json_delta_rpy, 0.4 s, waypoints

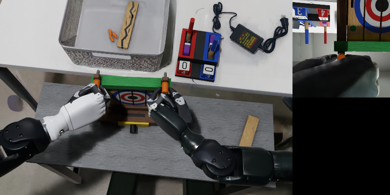R 457 28 147, 94 6 -33, -6 100 -1, 15, tips -29 90 166, -31 131 175, -32 98 117, -51 101 113, -69 103 108. L 449 196 146, 94 -2 -33, -3 -100 -1, 15, tips -12 101 167, -14 138 177, 0 104 118, 20 108 119, 38 109 119. Camera 150 50 875, 36 3 -93, 8 -100 0

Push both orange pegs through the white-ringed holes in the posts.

{"right": {"position": {"x": -0.4, "y": -0.4, "z": 0.2}, "rotation": {"roll": 0.0, "pitch": 0.0, "yaw": 0.1}, "grip": 0.34, "index": {"index_x": 0.0, "index_y": -0.1, "index_z": 0.0}}, "left": {"position": {"x": -1.2, "y": -0.8, "z": 0.0}, "rotation": {"roll": 0.1, "pitch": 0.0, "yaw": 0.0}, "grip": 0.34, "index": {"index_x": 0.0, "index_y": -0.2, "index_z": -0.1}, "ring": {"ring_x": 0.0, "ring_y": 0.0, "ring_z": -0.1}}}
